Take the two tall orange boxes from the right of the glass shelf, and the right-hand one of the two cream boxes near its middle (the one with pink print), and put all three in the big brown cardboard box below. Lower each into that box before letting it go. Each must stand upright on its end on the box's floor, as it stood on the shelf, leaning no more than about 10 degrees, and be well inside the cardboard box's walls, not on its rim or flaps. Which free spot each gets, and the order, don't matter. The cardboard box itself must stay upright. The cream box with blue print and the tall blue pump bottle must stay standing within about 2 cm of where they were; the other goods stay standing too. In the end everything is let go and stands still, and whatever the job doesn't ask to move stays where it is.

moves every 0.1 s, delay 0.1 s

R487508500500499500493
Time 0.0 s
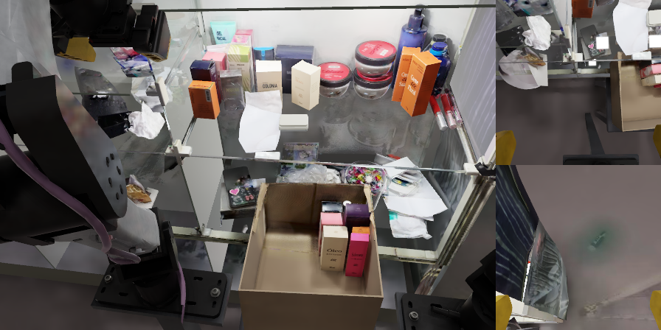C545 R651561357520553582598496479095 L452564368508588547599500485094

R474515500501499500493
R463519500
R459511502502498496493
R461506503503497494493
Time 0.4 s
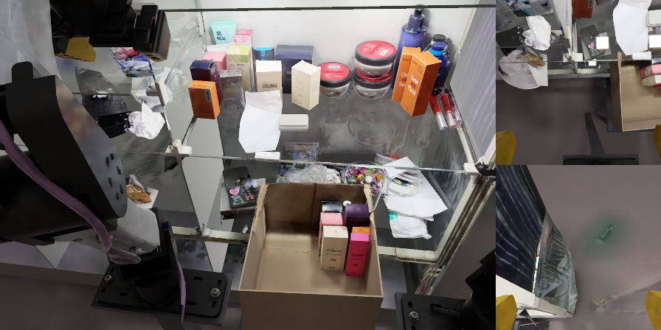C545 R639571356516555582598499481083 L452564368508588547599500485094

R463509503504498495500
R464513502503498496493
R464515503503499496493
R465513503503499496500
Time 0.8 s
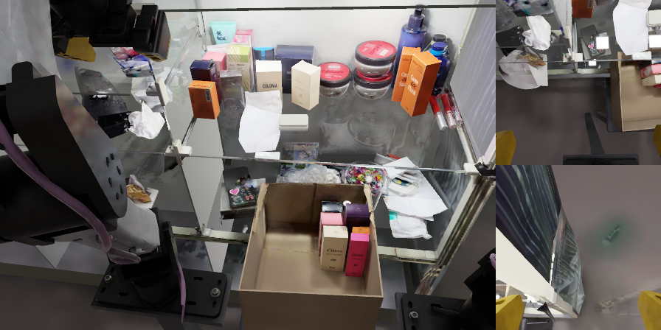C545 R628577356515553583599498483075 L452564368508588547599500485094

R465513503503499496492
R466513503503499497492
R466514503503499497500
R466514503503500497493
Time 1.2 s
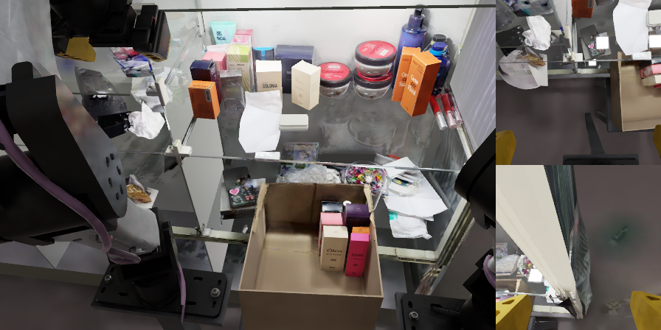C545 R613585357512552584599497487066 L452564368508588547599500485094

R466514504503500497493
R467514505503500497500
R468514507504500498500
R469515508504501499500
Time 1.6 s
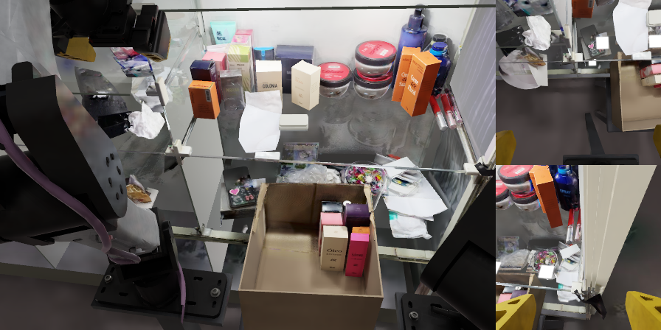C545 R600591357510551585600496491061 L452564368508588547599500485094

R470514509505501499500
R472512512506501499500
R473510514507501498500
R474509516508501498500
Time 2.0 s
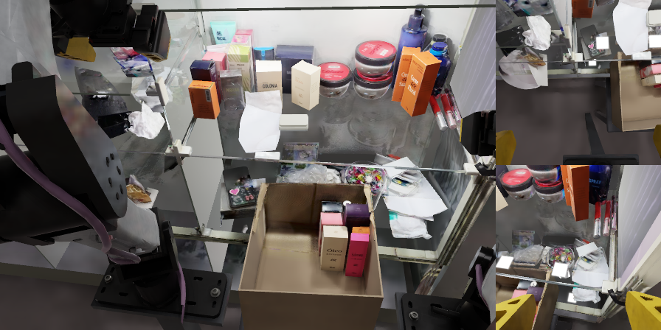C545 R586598360504549587600496498061 L452564368508588547599500485094

R479507525508502499500
R486504534509504499500
R491499539510505499500
R502493545510506498500
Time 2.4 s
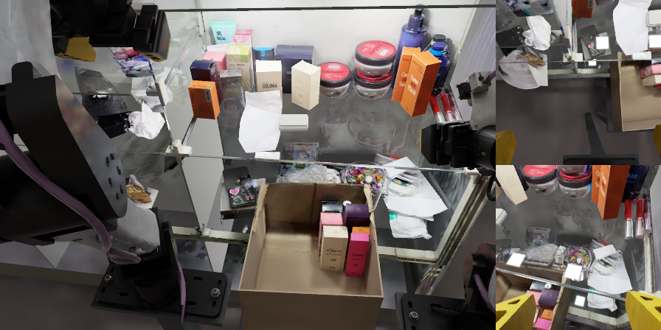C545 R576607366498550587600496504061 L452564368508588547599500485094

R511485550511506498500
R516479554512506498500
R516470558514504498500
R516464560516503497500
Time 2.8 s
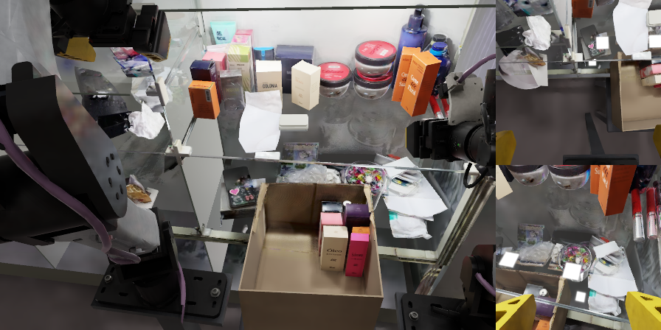C545 R578613378501554584600497501061 L452564368508588547599500485094

R515463557516502497500
R512469543513501498500
R511474536511501498500
R510477532509501498500
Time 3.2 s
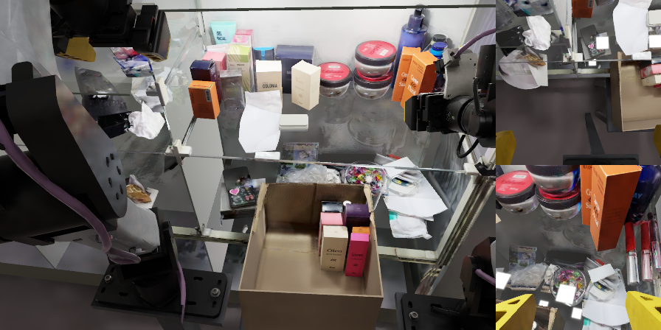C545 R581610391502549587600496500061 L452564368508588547599500485094

R508479531508501498500
R507480527508501499500
R507481523507501499500
R507482521507501499500
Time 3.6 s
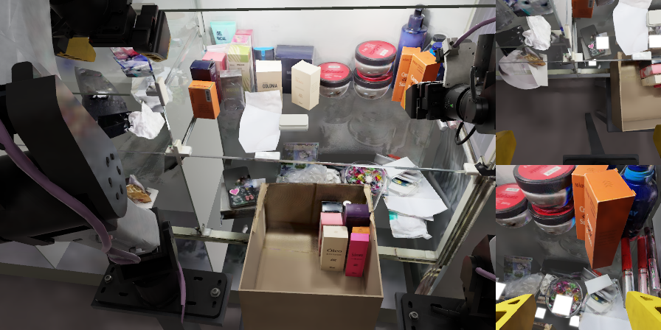C545 R583609397503548588600496499061 L452564368508588547599500485094

R506483519507501499500
R506483518506501499500
R506484518506501499500
R506483519506501499500
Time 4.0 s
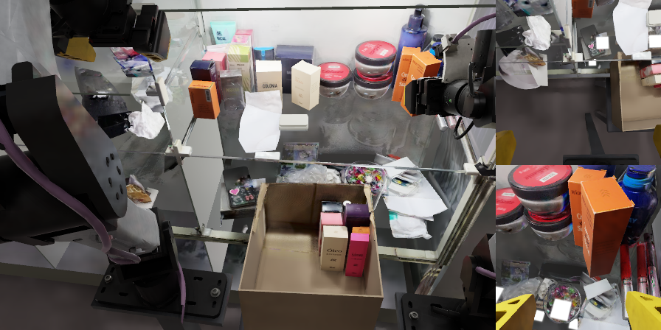C545 R584608400503547588600495499061 L452564368508588547599500485094

R505485515506501499500
R505485512506501499500
R505484510506501499500
R504484510506501499500
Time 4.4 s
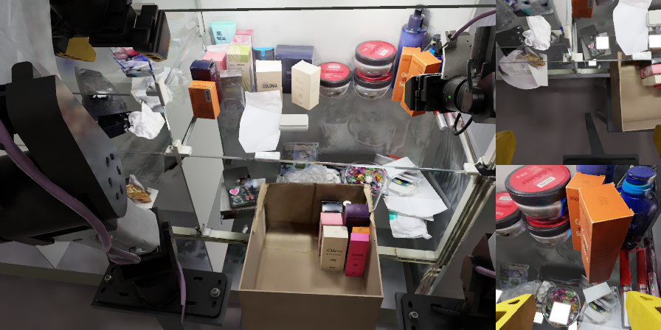C545 R584608401503547588600495499061 L452564368508588547599500485094

R504485510506501499500
R504485510506501499500
R504486508505501499500
R503491505503501499500
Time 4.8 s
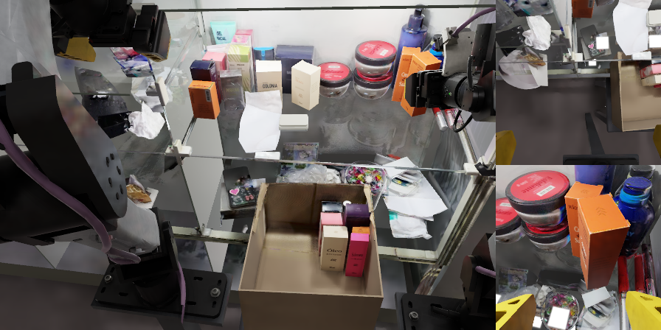C545 R585605404503543590600495499061 L452564368508588547599500485094

R501496502
hold
hold
hold
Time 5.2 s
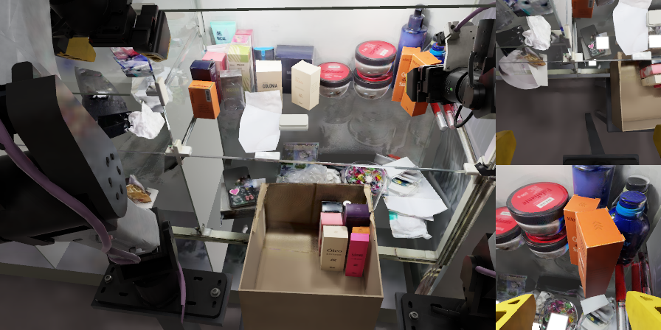C545 R585605404504542591600495499061 L452564368508588547599500485094

R506501512500503500500
R511502522500505500500
R515502528500507500500
R511501520500506500500
R507500516500504500500
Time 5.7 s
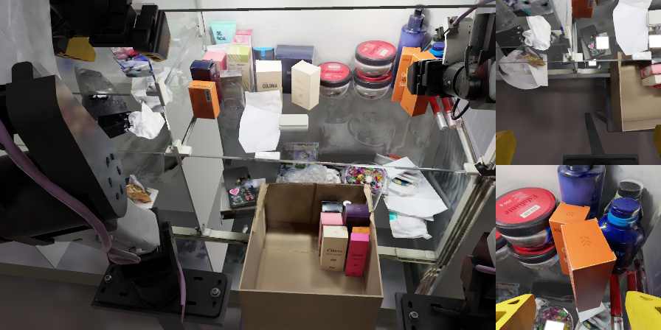C545 R588606411508543590600495494061 L452564368508588547599500485094

R504501514
R502502515
R501504513
R500503510
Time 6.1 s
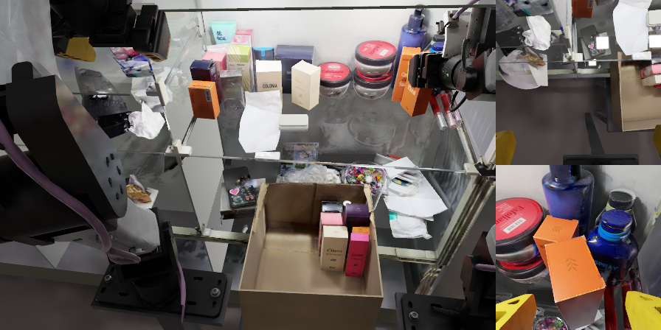C545 R590606416510543590599495491061 L452564368508588547599500485094

R499503509
R498503509
R497503509498500500500
R497503509
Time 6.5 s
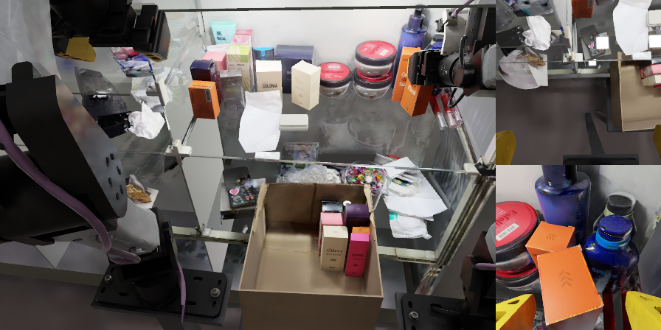C545 R591606419511543590599495491061 L452564368508588547599500485094

R496503506
R496507501497499500500
R496509498496499500500
R495509498496499501500
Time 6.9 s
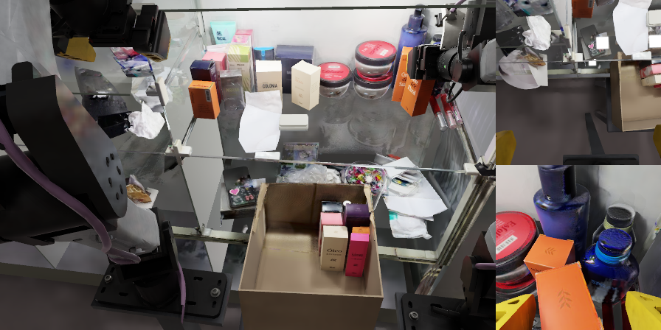C545 R591605420511542590599494490061 L452564368508588547599500485094

R496509498496499500500
R496508498497499500500
R496507498
R497505499
R498503499
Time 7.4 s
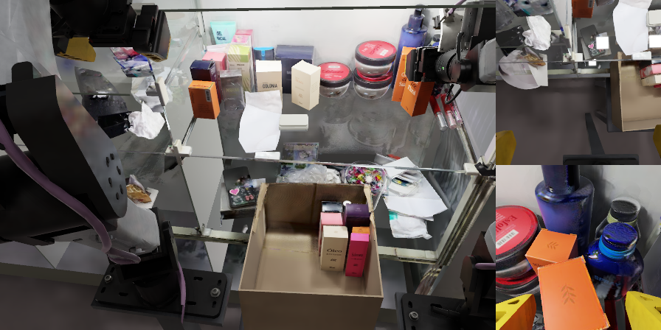C545 R590606420510543590599494491061 L452564368508588547599500485094

R500503499
hold
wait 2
R500500499500500500494
R500500499500500500494
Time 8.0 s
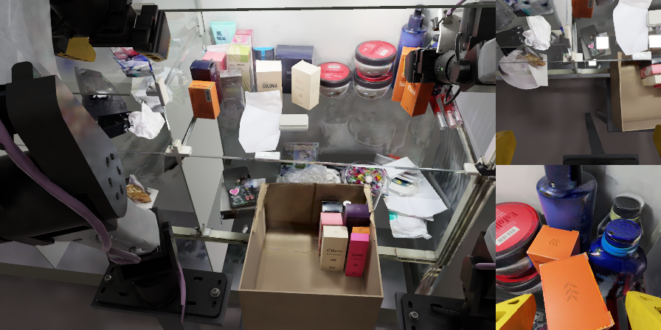C545 R590606420510544589599494491059 L452564368508588547599500485094

R500500500500500500488
R500500500500500500488
R500500500500500500488
R500500499500500500488
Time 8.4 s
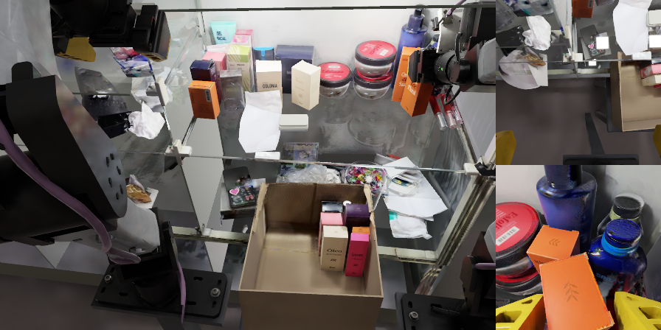C545 R590606420510544589599494491042 L452564368508588547599500485094

R500500500500500500488
R500500500500500500488
R500500500500500500488
R500500499500500500488
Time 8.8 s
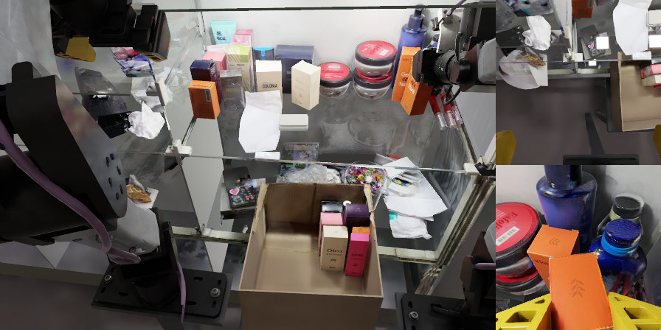C545 R590606420510544589599494491029 L452564368508588547599500485094

R500500500500500500488
R500500499500500500494
R500501499500500500494
R501488499506500499494
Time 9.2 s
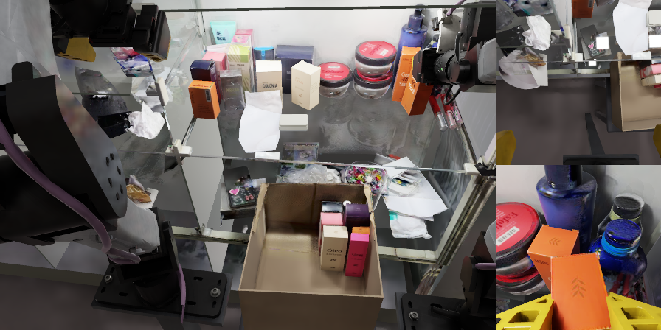C545 R590606420510544589599494491029 L452564368508588547599500485094

R501476499513500499504
R501468494517500498500
R501460490520500498500
R501458483518500499500
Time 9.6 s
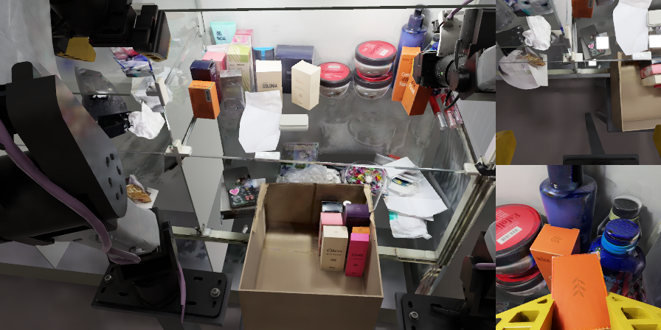C545 R589606417511539592599494491029 L452564368508588547599500485094

R501455479517499499500
R499453472515500499500
R495453467514499499500
R494460476512499499500
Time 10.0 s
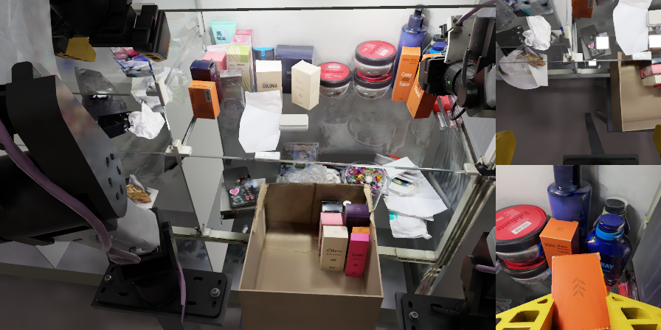C545 R589601408512533594599493490029 L452564368508588547599500485094

R487468476509499500500
R480478474507499501500
R476484469505499502500
R472484469505499502500
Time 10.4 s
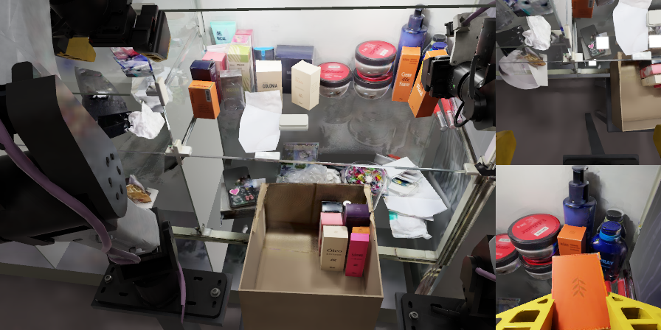C545 R583597399510529595599494492029 L452564368508588547599500485094

R473483471505501502500
R473485472504502502500
R471489474502503502500
R471493476500504503500
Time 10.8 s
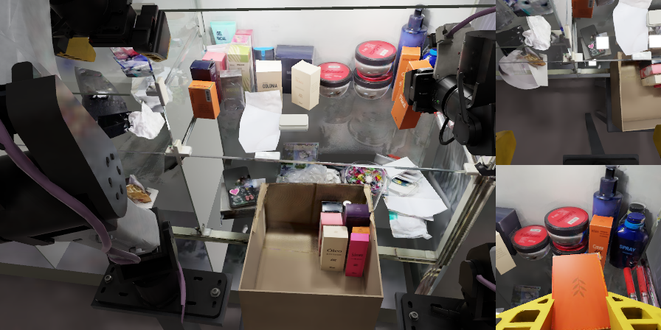C545 R570595389506528596600494495029 L452564368508588547599500485094

R471497476499505503500
R481498481499506503500
R483498481499507503500
R481498481499507503500
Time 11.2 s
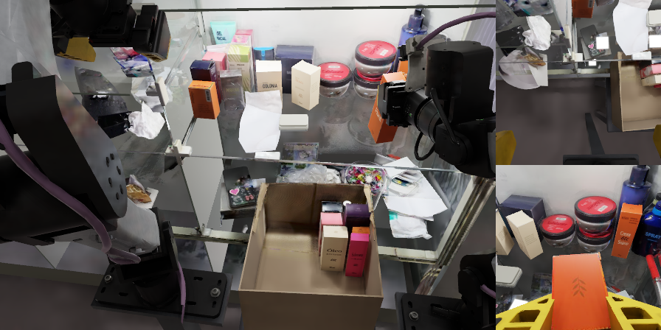C545 R559596382506533594600494496029 L452564368508588547599500485094

R473498478499506503500
R481496483500506503500
R484498485499508503500
R483498486500509503500
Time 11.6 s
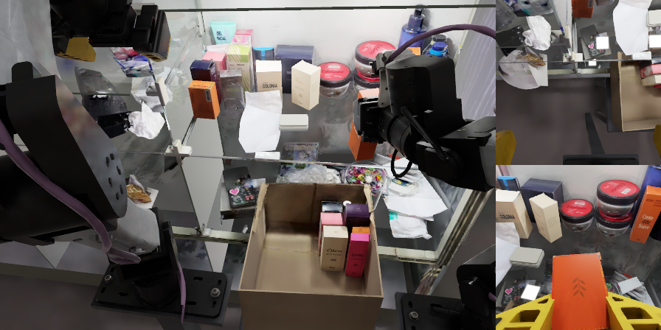C545 R549600375505538592600493497029 L452564368508588547599500485094

R474499485500507503500
R480495490501507504500
R484499498501509504500
R484504503502510504500
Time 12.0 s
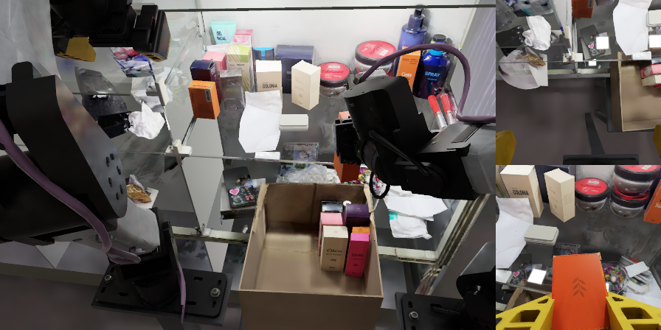C545 R540605370507543590599490497029 L452564368508588547599500485094

R478512504501510504500
R481505504503508505500
R482503509505508507500
R481503513506509509500
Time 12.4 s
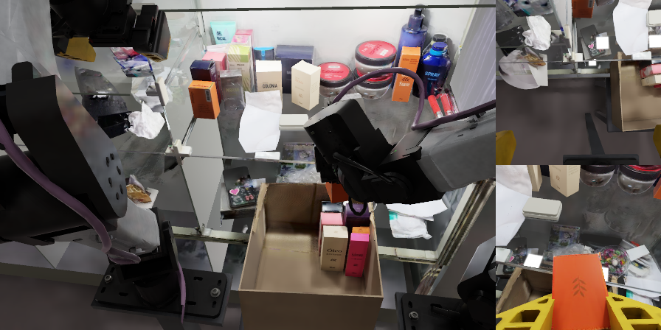C545 R535615369511548587599486495029 L452564368508588547599500485094

R477512514505508508500
R480507512505507507500
R478506513506507508500
R476507515507507509500
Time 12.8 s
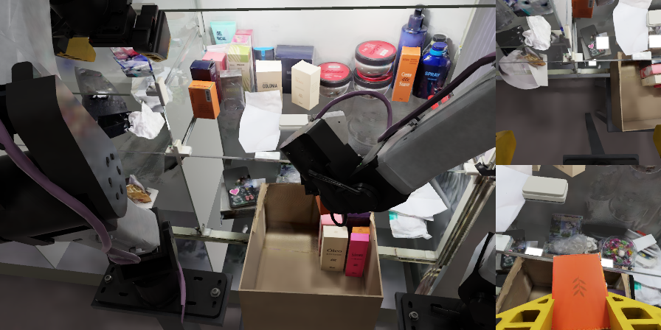C545 R529625370514551585599485492029 L452564368508588547599500485094

R473512516506507508500
R478508513505506507500
R481504512506506507500
R483500512506506507500
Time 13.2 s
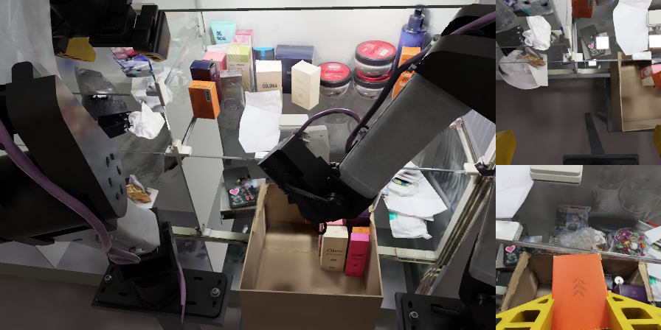C545 R523633372515553584599487490029 L452564368508588547599500485094

R484502511506505506500
R487502510505505505500
R489499509505505504500
R490497509505505504500
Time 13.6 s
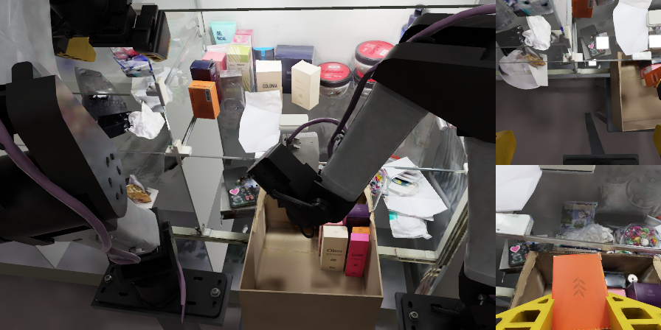C545 R520637373516554583599488489029 L452564368508588547599500485094

R491496509505504504500
R493496508505504503500
R493497507505504503500
R492497507505504503500
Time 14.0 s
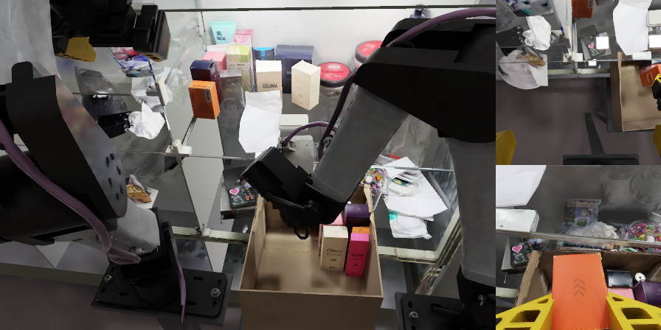C545 R518640374516554583599489488029 L452564368508588547599500485094

R493495507505504503500
R496492507505504502500
R498490507505504502500
R498490506505504502500
